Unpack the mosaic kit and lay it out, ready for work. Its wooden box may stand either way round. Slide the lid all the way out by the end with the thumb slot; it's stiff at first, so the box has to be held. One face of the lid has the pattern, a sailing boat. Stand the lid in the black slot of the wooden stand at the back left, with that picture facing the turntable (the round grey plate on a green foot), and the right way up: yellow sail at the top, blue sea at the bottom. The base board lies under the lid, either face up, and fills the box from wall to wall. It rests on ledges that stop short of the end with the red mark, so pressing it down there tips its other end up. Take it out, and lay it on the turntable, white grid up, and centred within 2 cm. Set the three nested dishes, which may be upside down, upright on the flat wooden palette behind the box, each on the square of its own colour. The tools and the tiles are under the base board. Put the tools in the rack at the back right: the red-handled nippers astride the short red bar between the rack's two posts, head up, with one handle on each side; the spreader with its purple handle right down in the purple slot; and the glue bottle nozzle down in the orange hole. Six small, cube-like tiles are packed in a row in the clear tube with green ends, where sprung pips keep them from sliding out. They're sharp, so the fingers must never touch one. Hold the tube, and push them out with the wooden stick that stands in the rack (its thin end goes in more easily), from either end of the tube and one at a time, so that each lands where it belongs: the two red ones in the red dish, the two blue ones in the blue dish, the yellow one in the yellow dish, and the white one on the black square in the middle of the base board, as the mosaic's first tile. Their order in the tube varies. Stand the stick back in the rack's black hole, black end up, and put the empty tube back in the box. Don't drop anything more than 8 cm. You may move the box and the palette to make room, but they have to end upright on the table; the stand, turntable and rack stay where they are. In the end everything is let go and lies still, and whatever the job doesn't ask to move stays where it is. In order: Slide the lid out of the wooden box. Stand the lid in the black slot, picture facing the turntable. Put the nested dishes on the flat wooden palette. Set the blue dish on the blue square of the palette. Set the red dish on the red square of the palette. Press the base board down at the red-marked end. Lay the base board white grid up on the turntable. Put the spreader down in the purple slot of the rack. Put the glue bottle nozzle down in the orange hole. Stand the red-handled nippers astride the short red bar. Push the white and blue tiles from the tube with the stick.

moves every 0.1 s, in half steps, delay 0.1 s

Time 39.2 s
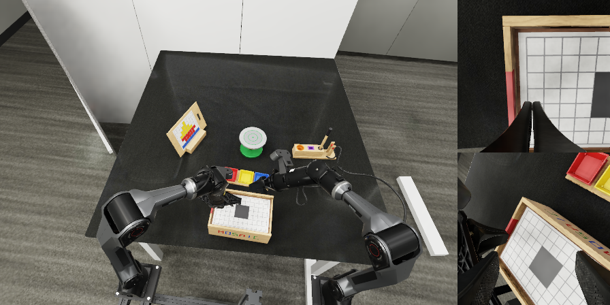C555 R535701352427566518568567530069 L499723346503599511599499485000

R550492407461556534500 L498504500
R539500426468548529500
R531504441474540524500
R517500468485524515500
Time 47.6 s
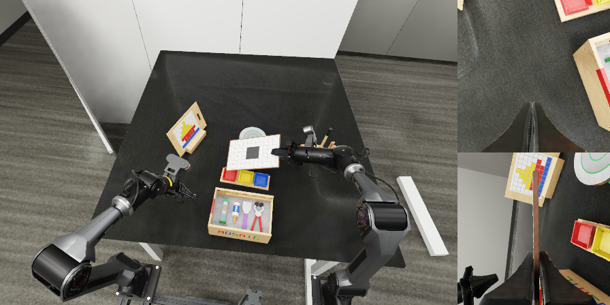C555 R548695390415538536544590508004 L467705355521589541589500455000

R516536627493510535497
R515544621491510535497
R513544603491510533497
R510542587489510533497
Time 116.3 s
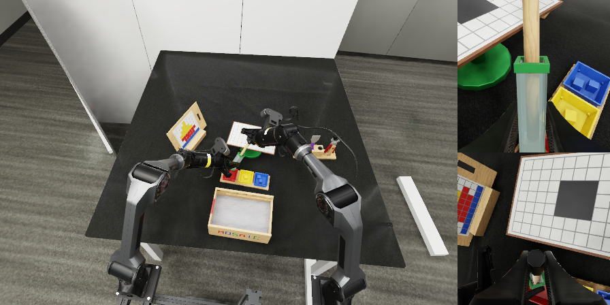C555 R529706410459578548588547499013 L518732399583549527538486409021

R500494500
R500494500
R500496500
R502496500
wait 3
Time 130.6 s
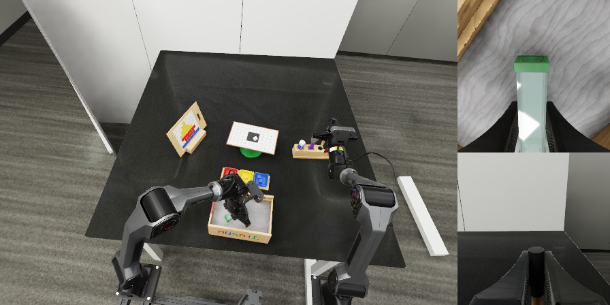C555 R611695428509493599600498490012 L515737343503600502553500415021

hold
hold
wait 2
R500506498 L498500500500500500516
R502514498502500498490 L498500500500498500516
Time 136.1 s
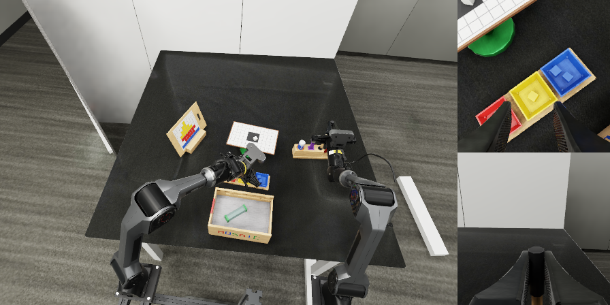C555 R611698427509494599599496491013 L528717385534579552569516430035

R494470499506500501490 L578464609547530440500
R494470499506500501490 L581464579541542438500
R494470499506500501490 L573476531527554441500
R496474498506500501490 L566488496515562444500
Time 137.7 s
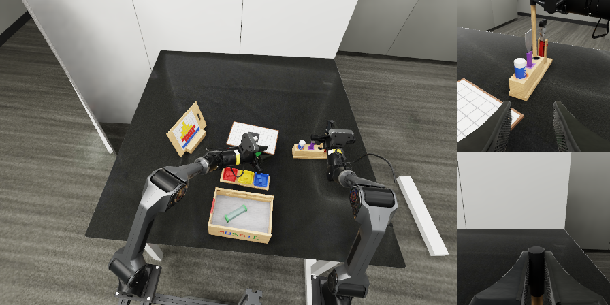C555 R610696427509493599600497491013 L548712399590525536537500407035

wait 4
R500502496
R501504494
R501506492
R501512490
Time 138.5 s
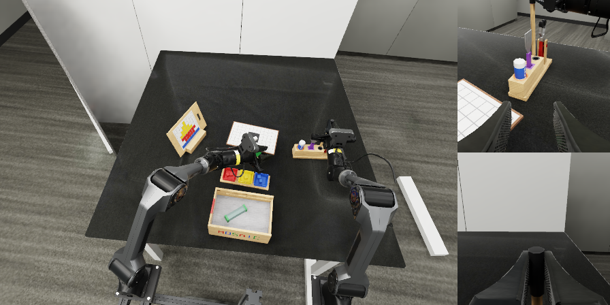C555 R610695427509492599600497491013 L548712399590525536537500407035

R501514490
R501514494
R502510496
R502510496
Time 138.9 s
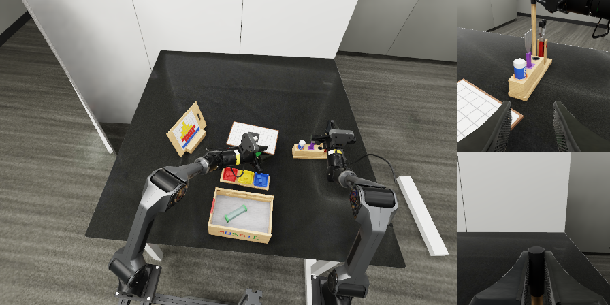C555 R610695426509492599600497491013 L548712399590525536537500407035

R502510496
R502510496
R502510496
R502506498
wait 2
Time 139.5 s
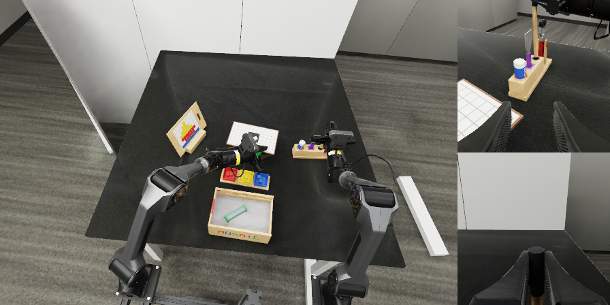C555 R610696425509493599600497491013 L548712399590525536537500407035

hold
R500506500
R498510500
R498514498
R498518500
R498526500
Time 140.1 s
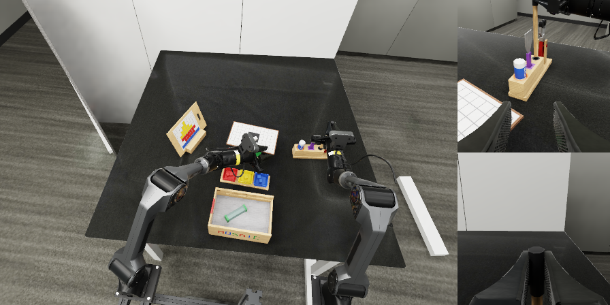C555 R610696425509491599600497491013 L548712399590525536537500407035

R498534502
R498540502
R500544502
R500546502
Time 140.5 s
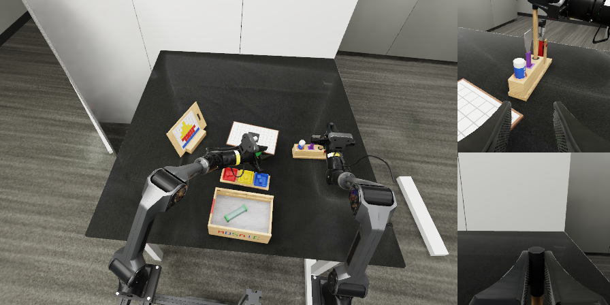C555 R610698425509490599600497491013 L548712399590525536537500407035

R500556502494502501490
R500556504490502501490
R500554504488502501490
R500556504486500501490
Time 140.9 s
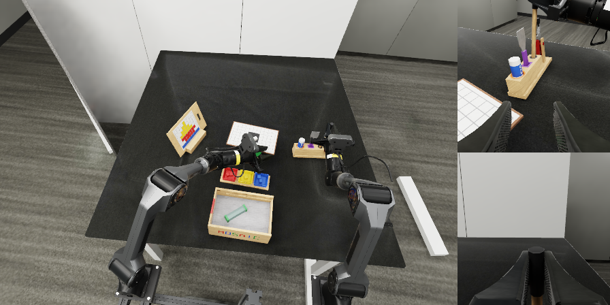C555 R610698425509486599600497491013 L548712399590525536537500407035

R500556504484500501490
R500554504484502501490
R500556504484502501490
R500552504486502501490
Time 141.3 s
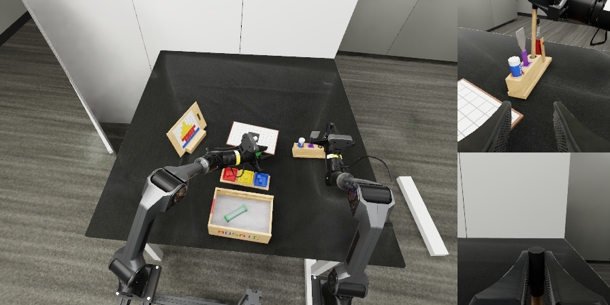C555 R610698425509485599600497491013 L548712399590525536537500407035

R500548504486500501490
R500530502492500501490
R500494500
R500494500
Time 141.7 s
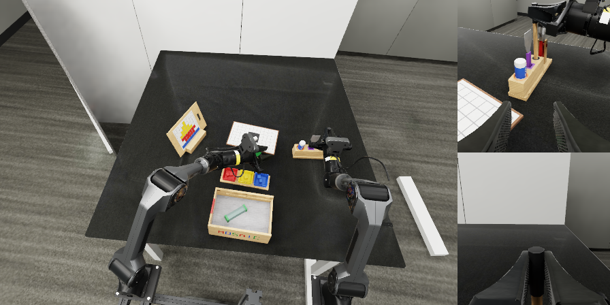C555 R610706425509493599600497491013 L548712399590525536537500407035

R500494500
R500494500
R498494500
R498496500
R500496500
R500496500
R500496500
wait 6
R500498500500500500522 L476484518502486504500
R500498500500500500522 L451466537503474508500
R500496500500500500516 L414444550503456514500
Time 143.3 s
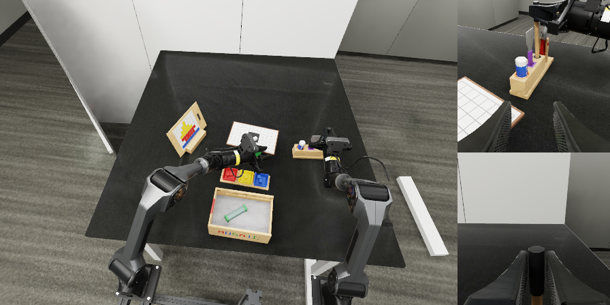C555 R610706425509494599600497491031 L546712400588527540541501409035

R500492498 L385426561505446516500
R496484480496500500500 L360430549502442520500
R493476463488500501500 L347442536496440522500
R493470448478500502500 L340460511488444525500
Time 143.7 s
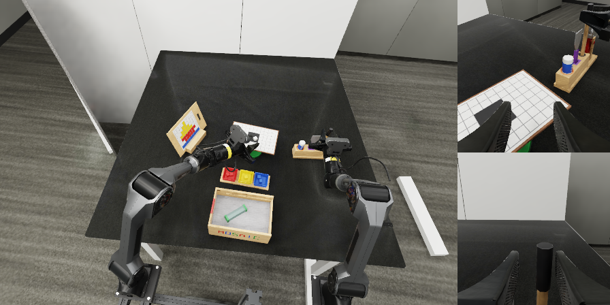C555 R610705422509497600600497491033 L526700407568535564566509425035

R493468442470500503500 L340472490482448526500
R490472437464500503500 L346484466476456524500
R490476433458500504500 L351494449472458523500
R490482439460500504500 L359506429468466521500
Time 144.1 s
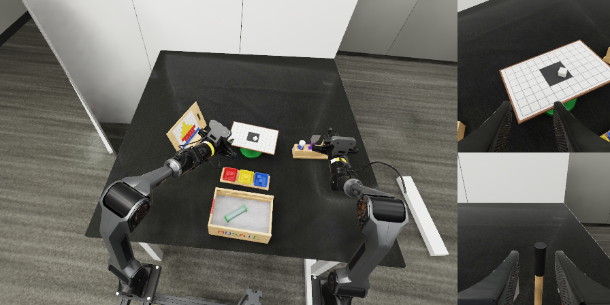C555 R609699412509516598600497491033 L501696402544551574582512444035

R491486447466500503500 L368514414466470519500
R493494468478498502500 L384522396461476518500
R495500486490498501500 L393526387459480516500
R496500496 L408530376459486512500
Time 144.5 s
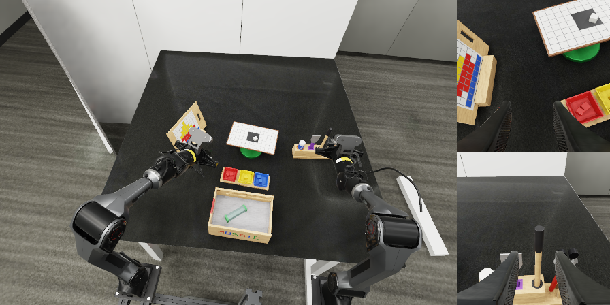C555 R608698405509530595600498491033 L484698388528567568588511453035

R496496500 L418532369459490510500
R498496500 L434530373460496506500
R498496500 L447528382464498505500
R498496500 L463522405470500503500
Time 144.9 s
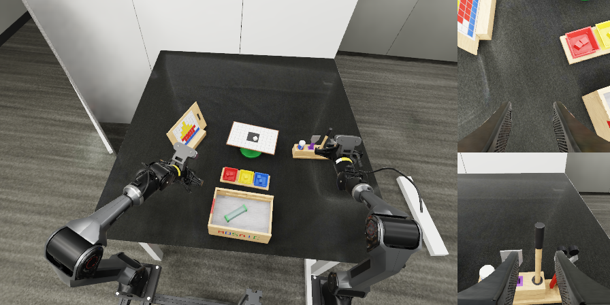C555 R608698405509531595600498491033 L470703365522584551589504455035

R498496500 L471518424476500502500
L484510455486502501500
L490504479494500501500
L493500495
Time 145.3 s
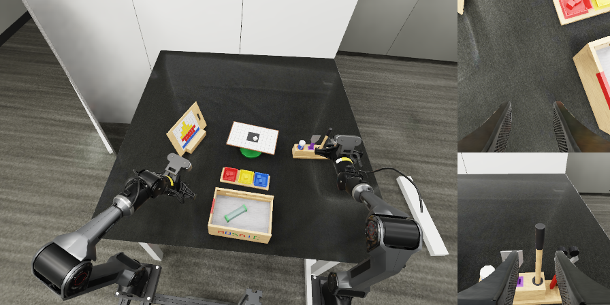C555 R608698405509531595600498492033 L468705356521588542589500454035

L494498499
L494498499
L494498499
L496500498
hold
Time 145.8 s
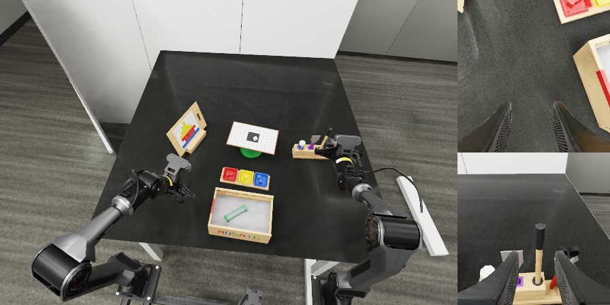C555 R608698405509531595600497492033 L467705355521588542589500454035

hold
hold
hold
hold
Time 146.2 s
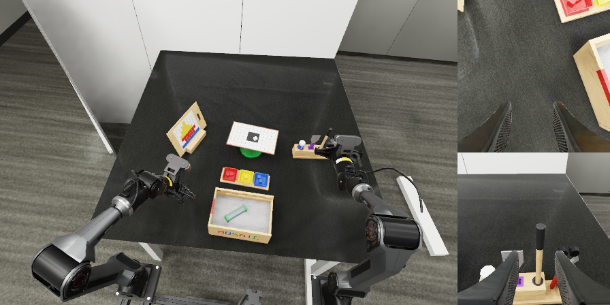C555 R608698405509531595600497492033 L467705355521588542589500454035

hold
hold
hold
hold
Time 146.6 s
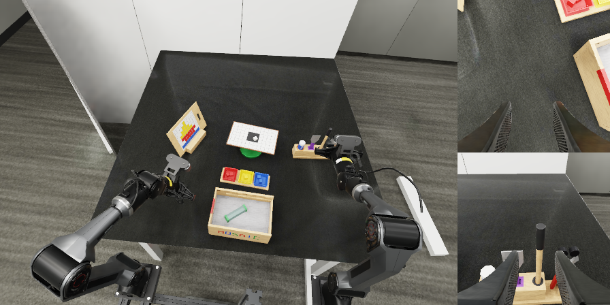C555 R608698405509531595600497492033 L467705355521588542589500454035

hold
hold
hold
hold
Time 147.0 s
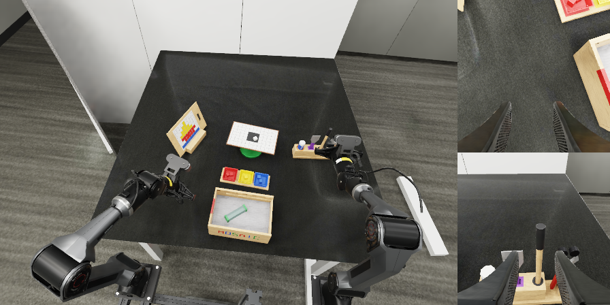C555 R608698405509531595600497492033 L467705355521588542589500454035

done
